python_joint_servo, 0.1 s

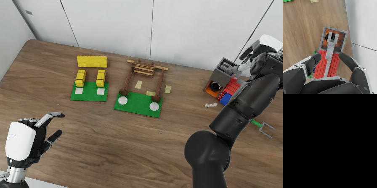R joints -68 -2 -49 25 -120 -7 61, 643 -273 217, 6 19 -98, 98 -20 2, 35, tips -9 128 179, -7 183 173, -12 129 110, -34 125 105, -51 127 109. L joints 24 21 4 -42 55 4 2, 327 247 165, 64 -48 -60, 64 -11 76, 47, tips 55 122 171, 51 190 164, 41 132 105, 62 129 97, 78 128 96. Camera 169 -42 764, 46 10 -88, 22 -98 0
right.servo_j([-1.183, -0.027, -0.852, 0.436, -2.090, -0.121, 1.059])
right.gripper.move(0.035)
right.move_thumb(-0.009, 0.128, 0.179)
right.move_index(-0.007, 0.183, 0.173)
right.move_middle(-0.012, 0.129, 0.110)
right.move_ring(-0.034, 0.125, 0.105)
right.move_little(-0.051, 0.127, 0.109)
left.servo_j([0.418, 0.374, 0.069, -0.729, 0.967, 0.062, 0.031])
left.gripper.move(0.047)
left.move_thumb(0.055, 0.122, 0.171)
left.move_index(0.051, 0.190, 0.164)
left.move_middle(0.041, 0.132, 0.105)
left.move_ring(0.062, 0.129, 0.097)
left.move_little(0.078, 0.128, 0.096)

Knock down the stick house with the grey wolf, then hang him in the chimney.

right.servo_j([-1.109, 0.005, -0.830, 0.247, -2.022, -0.245, 1.031])
right.gripper.move(0.042)
left.gripper.move(0.049)
